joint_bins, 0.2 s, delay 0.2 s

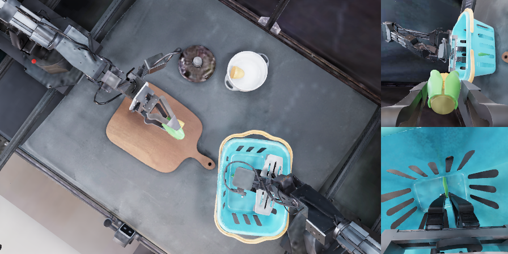R joints -12 -13 58 21 27 -48, 17 -202 45, -10 34 -93, 94 33 1, 4. L joints 4 -11 57 6 -37 -102, 7 45 222, 0 -99 -17, -14 17 -98, 46. Camera -18 -21 912, 7 5 -100, 57 -82 0

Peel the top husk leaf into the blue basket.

128 128 128 128 128 128 96 128 128 128 128 128 128 141
